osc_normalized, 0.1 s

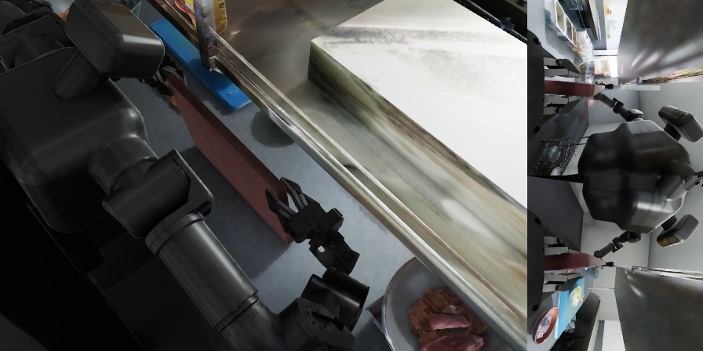R 273 -219 282, -1 99 16, 100 0 7, 34. L 271 192 280, -2 -99 16, -100 1 -6, 34. Camera -113 -656 1171, 36 45 -82, 78 -62 0

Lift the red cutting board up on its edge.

[0.018, -0.002, -0.002, 0.007, 0.019, 0.000, 0.38, 0.018, 0.001, -0.002, -0.001, 0.022, 0.000, 0.38]
